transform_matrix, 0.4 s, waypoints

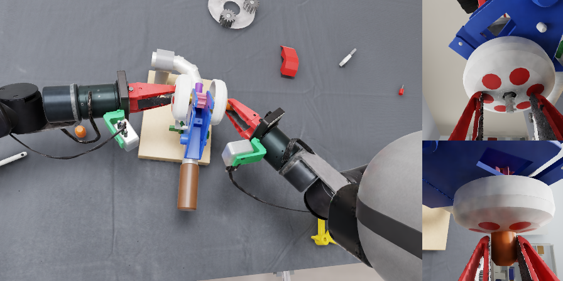R 390 4 185, 79 58 -19, 26 -3 97, 20. L 414 131 185, 11 -99 -1, -1 1 -100, 38. Camera 153 198 700, 31 -25 -92, -10 -97 24
right matrix: -0.550 0.259 0.794 0.390 0.817 -0.033 0.576 0.004 0.175 0.965 -0.193 0.185; gripper: 0.020
left matrix: -0.994 -0.009 0.112 0.414 -0.112 0.006 -0.994 0.131 0.008 -1.000 -0.007 0.185; gripper: 0.038

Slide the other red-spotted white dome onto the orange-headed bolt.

right matrix: -0.556 0.262 0.788 0.389 0.811 -0.036 0.584 0.006 0.182 0.964 -0.193 0.186; gripper: 0.000
left matrix: -0.993 -0.022 0.116 0.413 -0.116 0.000 -0.993 0.126 0.022 -1.000 -0.002 0.184
